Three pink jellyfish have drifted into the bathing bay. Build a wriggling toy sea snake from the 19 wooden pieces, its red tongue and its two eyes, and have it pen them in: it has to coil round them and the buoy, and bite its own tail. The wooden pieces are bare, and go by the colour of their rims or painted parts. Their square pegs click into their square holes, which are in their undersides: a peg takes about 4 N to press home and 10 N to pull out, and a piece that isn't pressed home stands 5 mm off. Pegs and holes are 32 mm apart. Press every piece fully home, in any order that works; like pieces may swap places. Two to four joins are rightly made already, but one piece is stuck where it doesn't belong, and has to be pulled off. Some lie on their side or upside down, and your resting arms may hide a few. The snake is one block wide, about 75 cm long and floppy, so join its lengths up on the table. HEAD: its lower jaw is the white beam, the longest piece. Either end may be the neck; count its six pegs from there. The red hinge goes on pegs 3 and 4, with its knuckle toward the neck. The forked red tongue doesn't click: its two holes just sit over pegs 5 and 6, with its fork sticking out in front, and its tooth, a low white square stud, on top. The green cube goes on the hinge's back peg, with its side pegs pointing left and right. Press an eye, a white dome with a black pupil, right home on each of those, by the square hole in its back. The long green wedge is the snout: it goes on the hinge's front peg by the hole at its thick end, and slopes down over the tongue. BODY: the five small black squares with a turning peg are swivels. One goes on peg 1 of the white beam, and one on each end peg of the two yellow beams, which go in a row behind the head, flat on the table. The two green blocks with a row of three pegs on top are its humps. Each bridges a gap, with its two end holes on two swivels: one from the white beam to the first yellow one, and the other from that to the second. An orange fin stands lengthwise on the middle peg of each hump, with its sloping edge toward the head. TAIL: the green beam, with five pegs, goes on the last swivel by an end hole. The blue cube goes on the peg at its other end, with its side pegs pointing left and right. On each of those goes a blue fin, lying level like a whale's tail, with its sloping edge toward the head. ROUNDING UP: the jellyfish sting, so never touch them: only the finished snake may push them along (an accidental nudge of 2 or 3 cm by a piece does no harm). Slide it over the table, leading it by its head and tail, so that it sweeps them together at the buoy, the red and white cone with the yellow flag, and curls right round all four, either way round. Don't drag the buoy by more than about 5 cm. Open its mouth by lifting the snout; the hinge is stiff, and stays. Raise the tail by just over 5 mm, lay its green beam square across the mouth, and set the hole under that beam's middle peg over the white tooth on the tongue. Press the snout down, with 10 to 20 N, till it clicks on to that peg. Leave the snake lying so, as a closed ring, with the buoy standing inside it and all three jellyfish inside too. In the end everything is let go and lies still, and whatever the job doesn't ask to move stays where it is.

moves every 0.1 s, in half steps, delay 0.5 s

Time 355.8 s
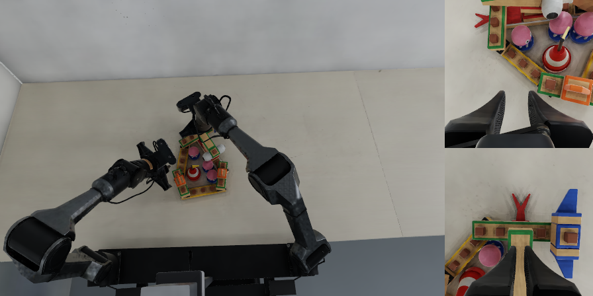C566 R487723371484596521583502556010 L459724340522588542554525420026

R494518506
R491524509
R491524511
R489518513
R489516513
R491516511
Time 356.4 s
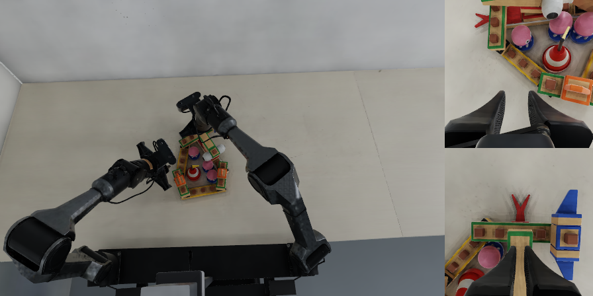C566 R486724372484596521583502556010 L459724340522588542554525420026

R491518511
R496520506500502498500
R502524498496502496500
R507532492494500496500
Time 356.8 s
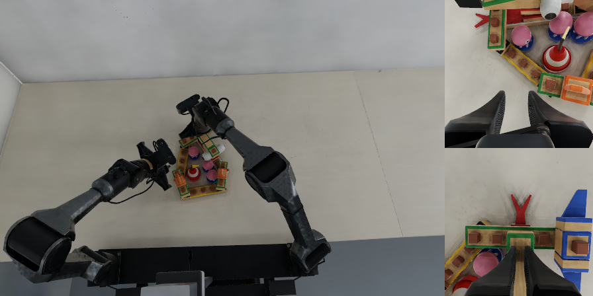C566 R486729373485597520583501556010 L459724340522588542554525420026

R509540487492500493500
R513548485489500491500
R515556481487500491500
R518562475485500489500
